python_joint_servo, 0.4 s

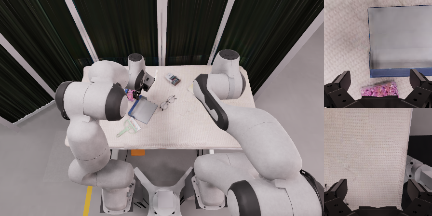R joints 1 -39 1 -154 0 112 46, 323 -244 296, -4 0 -100, -100 0 4, 85. L joints -9 16 -5 -129 2 145 59, 524 120 99, 0 0 -100, -87 50 0, 85. Camera -144 14 1122, 48 -2 -88, -4 -100 0
right.servo_j([0.009, -0.688, 0.011, -2.684, 0.004, 1.953, 0.802])
right.gripper.move(0.085)
left.servo_j([-0.156, 0.279, -0.086, -2.256, 0.043, 2.529, 1.030])
left.gripper.move(0.085)

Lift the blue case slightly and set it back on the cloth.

left.servo_j([-0.168, 0.340, -0.084, -2.219, 0.053, 2.554, 1.012])
left.gripper.move(0.050)
